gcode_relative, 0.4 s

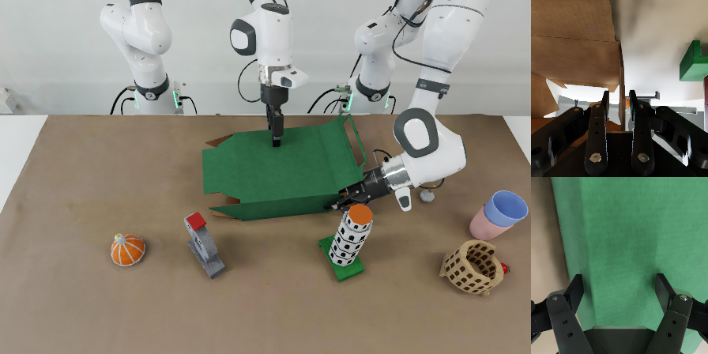R 367 22 113, 38 1 -92, 92 10 38, 76. L 550 159 70, 4 -83 -56, 99 11 -9, 29. Camera 1045 -31 878, -58 3 -81, 2 100 2

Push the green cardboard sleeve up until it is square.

T1 G91 G1 X0.0 Y0.0 Z0.0 A0.0 B0.0 C0.0 S74.8
T2 G91 G1 X0.5 Y-0.2 Z-0.2 A0.0 B0.0 C0.0 S30.2
